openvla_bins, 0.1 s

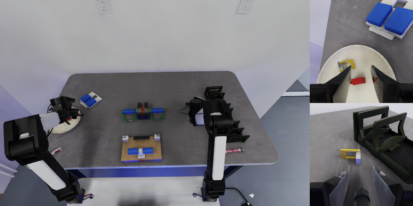R 311 9 1019, 48 -35 81, 85 39 -34, 34. L -513 50 919, -32 -6 95, 91 25 32, 31. Camera 815, 0 -64 -76

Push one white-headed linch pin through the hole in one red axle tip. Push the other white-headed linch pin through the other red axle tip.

128 128 128 128 128 128 102 124 129 128 128 123 125 90
